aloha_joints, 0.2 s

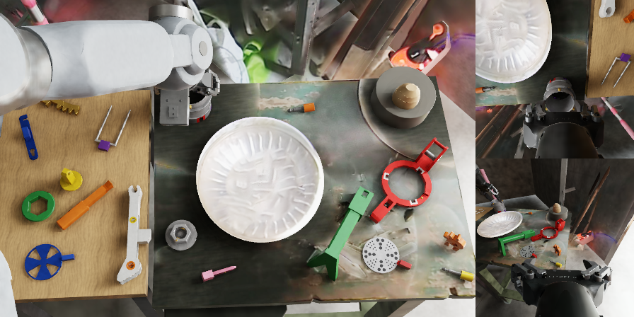R joints -122 74 70 136 21 -31 -38, 298 -322 130, 78 26 -57, 29 -96 -3, 102. L joints -43 -70 122 -80 15 -15 28, 645 192 74, 38 2 -93, -6 100 0, 66. Camera 92 60 959, 43 4 -90, 8 -100 0
[-0.749, -1.218, 2.131, -1.388, 0.258, -0.269, 0.481, 0.65, -2.123, 1.285, 1.225, 2.372, 0.366, -0.549, -0.664, 1.00]

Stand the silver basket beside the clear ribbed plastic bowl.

[-0.770, -1.214, 2.129, -1.400, 0.251, -0.281, 0.489, 0.24, -2.130, 1.289, 1.228, 2.373, 0.368, -0.477, -0.690, 0.94]
